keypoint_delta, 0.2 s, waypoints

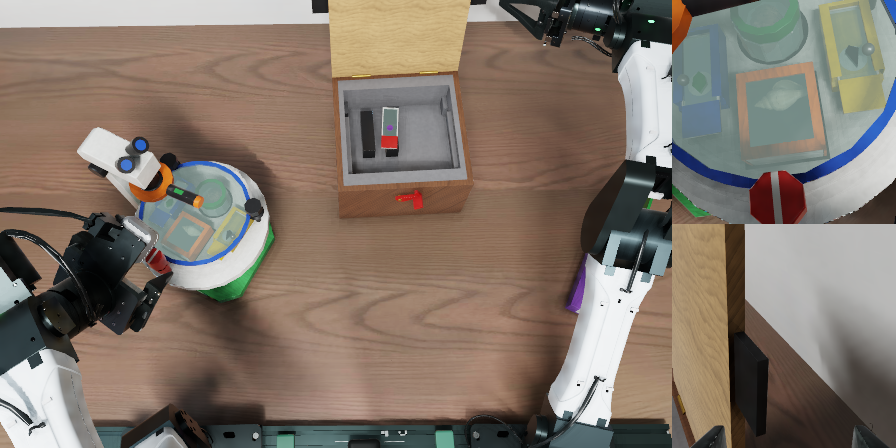R 238 661 595, -90 14 42, 44 14 89, 40. L -263 697 211, 30 72 63, 81 16 -57, 75. Camera 914, -2 94 35, 100 2 0

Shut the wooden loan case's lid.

R496505503502502502498501494 L500500500504501497497499502
